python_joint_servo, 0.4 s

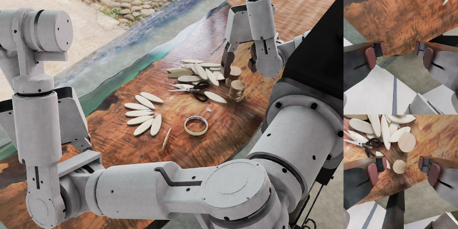R joints 144 -109 -85 -102 149 -151 -160, 365 -333 104, 3 1 -100, -61 -79 -2, 101. L joints -149 -74 112 -107 -70 148 -23, 443 426 235, -6 -5 -100, -66 -74 8, 102. Camera -55 689 1021, 40 -55 -74, -81 -59 0
right.servo_j([2.518, -1.897, -1.491, -1.772, 2.602, -2.638, -2.789])
right.gripper.move(0.101)
left.servo_j([-2.606, -1.285, 1.956, -1.864, -1.230, 2.581, -0.402])
left.gripper.move(0.102)

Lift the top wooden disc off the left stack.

right.servo_j([2.486, -1.899, -1.572, -1.772, 2.698, -2.672, -2.839])
